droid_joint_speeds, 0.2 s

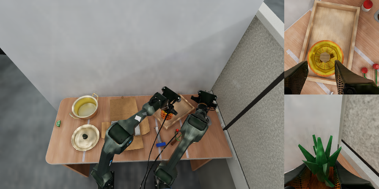R joints -39 131 -78 -23 -24 15, 493 -485 52, 81 -40 -42, -44 -90 0, 30. L joints -46 115 -98 1 50 -2, 365 -199 144, 33 -31 -89, -69 -72 0, 41. Camera -122 -37 1001, 56 -2 -83, -3 -100 0

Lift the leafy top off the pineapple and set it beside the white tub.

[0.00, 0.00, 0.00, 0.00, 0.00, 0.00, 0.40, 0.00, 0.05, 0.03, -0.05, -0.11, 0.06, 0.60]
